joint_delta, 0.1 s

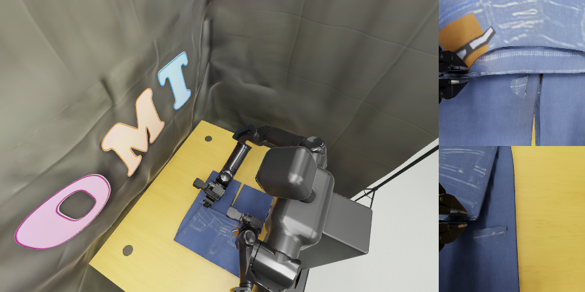R joints 114 -160 -63 -88 -141 -2 -42, 394 19 57, 21 24 -95, 0 -97 -24, 10. L joints 9 32 -59 -119 88 25 77, 141 17 53, 15 -12 -98, -1 -99 12, 9. Camera 118 365 1309, 27 -50 -82, -88 -48 0

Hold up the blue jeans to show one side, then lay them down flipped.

R509483513526501506493490 L498473489541480494505491
